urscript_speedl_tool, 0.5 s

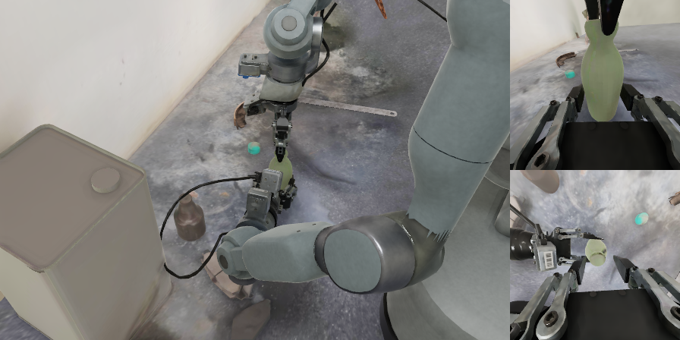R 56 746 785, -1 100 1, 9 0 100, 54. L 59 831 787, 26 27 93, 96 0 -27, 54. Camera 890, 0 72 70, 100 0 0

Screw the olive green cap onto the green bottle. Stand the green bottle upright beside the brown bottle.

speedl(in_tool([-0.005, -0.002, -0.057, 0.01, 0.00, 0.00]), a=5) # right
rq_move(115) # right
speedl(in_tool([0.000, 0.000, 0.000, 0.00, 0.00, 0.00]), a=5) # left
rq_move(220) # left
